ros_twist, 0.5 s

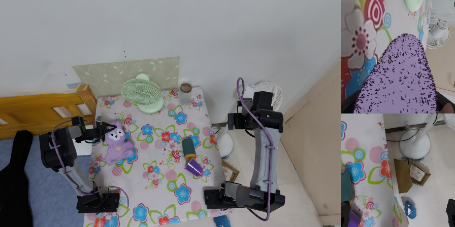R 272 -359 606, 47 0 -88, -2 -100 -1, 90. L 366 278 374, 38 -83 -42, 14 -40 91, 59. Camera -119 -37 1312, 53 -2 -85, -3 -100 0

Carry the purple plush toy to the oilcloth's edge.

right_twist: {linear: {x: 0.000, y: 0.000, z: 0.000}, angular: {x: 0.00, y: 0.00, z: 0.00}}
right_gripper: {position: 0.090}
left_twist: {linear: {x: -0.006, y: -0.002, z: -0.046}, angular: {x: 0.00, y: 0.02, z: 0.00}}
left_gripper: {position: 0.025}
